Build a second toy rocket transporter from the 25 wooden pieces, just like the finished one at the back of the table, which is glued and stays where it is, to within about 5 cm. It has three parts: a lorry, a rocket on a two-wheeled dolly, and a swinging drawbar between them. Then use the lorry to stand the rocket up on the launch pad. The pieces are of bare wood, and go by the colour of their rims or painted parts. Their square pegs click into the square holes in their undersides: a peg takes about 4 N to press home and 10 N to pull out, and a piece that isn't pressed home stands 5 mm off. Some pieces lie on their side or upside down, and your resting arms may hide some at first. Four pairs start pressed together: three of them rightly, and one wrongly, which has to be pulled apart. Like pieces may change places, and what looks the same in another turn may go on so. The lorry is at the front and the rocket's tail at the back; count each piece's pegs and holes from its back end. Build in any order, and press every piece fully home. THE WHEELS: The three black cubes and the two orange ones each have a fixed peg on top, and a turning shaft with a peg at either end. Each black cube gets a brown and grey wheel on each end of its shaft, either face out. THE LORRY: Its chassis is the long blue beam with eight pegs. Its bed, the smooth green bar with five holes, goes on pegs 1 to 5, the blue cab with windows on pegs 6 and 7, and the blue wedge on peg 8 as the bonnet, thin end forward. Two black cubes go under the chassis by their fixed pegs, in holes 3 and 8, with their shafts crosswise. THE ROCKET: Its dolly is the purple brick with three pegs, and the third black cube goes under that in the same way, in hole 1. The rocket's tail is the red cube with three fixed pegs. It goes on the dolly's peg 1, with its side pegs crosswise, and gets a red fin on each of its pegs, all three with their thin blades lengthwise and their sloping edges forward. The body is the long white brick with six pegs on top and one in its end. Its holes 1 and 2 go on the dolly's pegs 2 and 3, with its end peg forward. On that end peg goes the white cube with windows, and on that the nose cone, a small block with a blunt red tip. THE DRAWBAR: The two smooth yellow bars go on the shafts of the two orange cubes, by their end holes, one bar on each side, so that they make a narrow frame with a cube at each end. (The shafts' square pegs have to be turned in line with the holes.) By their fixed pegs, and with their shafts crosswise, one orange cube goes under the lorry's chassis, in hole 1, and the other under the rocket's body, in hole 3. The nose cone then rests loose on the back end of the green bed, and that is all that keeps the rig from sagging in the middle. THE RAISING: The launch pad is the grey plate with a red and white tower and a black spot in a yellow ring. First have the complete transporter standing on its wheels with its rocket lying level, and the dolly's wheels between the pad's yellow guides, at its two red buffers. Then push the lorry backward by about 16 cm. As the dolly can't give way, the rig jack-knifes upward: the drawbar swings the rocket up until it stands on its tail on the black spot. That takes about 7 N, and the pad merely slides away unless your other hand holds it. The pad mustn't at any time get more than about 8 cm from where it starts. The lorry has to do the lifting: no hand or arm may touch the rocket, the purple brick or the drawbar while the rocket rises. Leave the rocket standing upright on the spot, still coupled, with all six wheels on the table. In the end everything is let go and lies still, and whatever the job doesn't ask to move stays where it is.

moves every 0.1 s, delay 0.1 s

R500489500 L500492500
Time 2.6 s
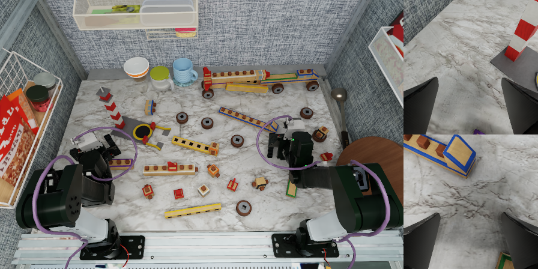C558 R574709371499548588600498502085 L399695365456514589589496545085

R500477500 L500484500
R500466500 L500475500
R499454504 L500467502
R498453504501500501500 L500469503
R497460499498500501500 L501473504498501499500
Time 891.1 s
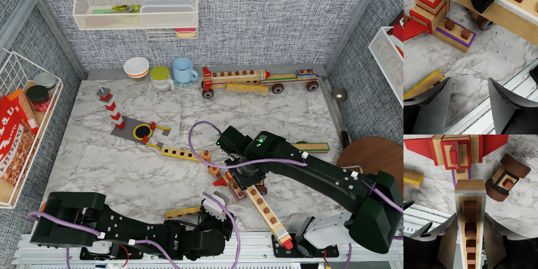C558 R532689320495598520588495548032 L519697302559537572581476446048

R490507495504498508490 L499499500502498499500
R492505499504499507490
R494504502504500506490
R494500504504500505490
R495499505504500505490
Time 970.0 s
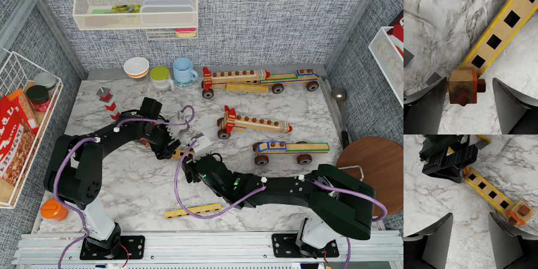C558 R487688343445537575582511556049 L465707363545587520543499410061

R541489506496503491500 L500499502
R535493504496502491500 L500499502
R537489504496502492500
R538488504495502492500
R533490503495501493500
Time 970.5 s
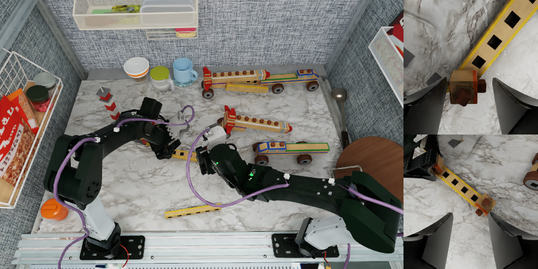C558 R500684347453544577587506549049 L465707364545587520543499410061

R535484505496502494500 L497487500
R534481505495501494500 L495474499
R528480505496500495500 L495470498
R531474508496501496500 L504461497501504501500
R531473507496501497500 L512458496501509503500
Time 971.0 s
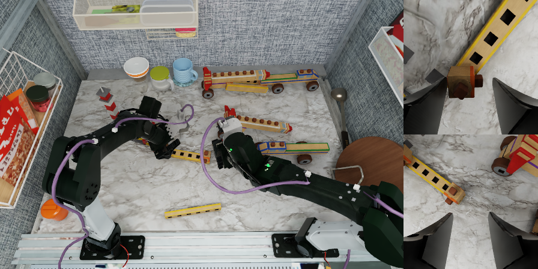C558 R516682350464553576591502542049 L465703363545587520543499410061

R529475506496500497500 L513464495500510504500
R532474506496501497500 L522474490499514506500
R533474505496500497500 L527485486498517508500
R530475505496500498500 L526492487497517509500
R533473506496500498500 L531497488497519510500
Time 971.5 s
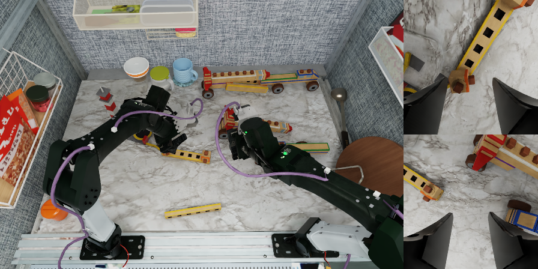C558 R530677355472560575594500535049 L475692361544588516529503404061

R533472505495500498500 L531501489496520512500
R526475503496499499500 L523501491497517511500
R527475503496499499500 L527499490498519511500
R526477501496499499500 L526498489498519511500
R519479500497498500500 L520498492498516510500
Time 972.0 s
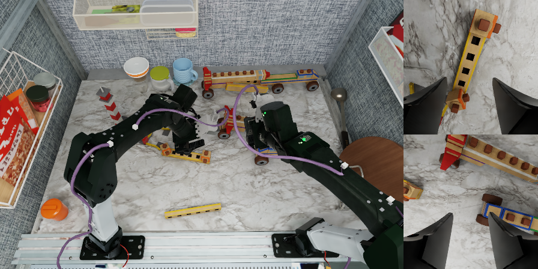C558 R542672358478565573595499530049 L487691359539592507510503401061

R521478502497499500500 L521500491498517509500
R517481501497498500500 L515502490497515510500
R514481501497497500500 L512501493498513509500
R514483503498498500500 L511503494498512508500
R511487501497497501500 L509505492498511507500
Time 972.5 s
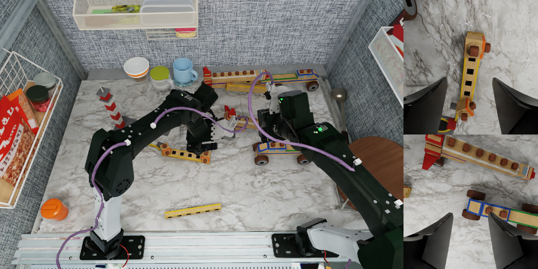C558 R551667360482568571597499526049 L498690357533594501493503400061

R510488501498497501500 L507506494498510507500
R507487501498497501500 L505506495498508506500
R502490501500497501500 L502507496498506505500
R500493501500497501500 L499509497498505504500
R500497501501497501500 L498510499499504504500
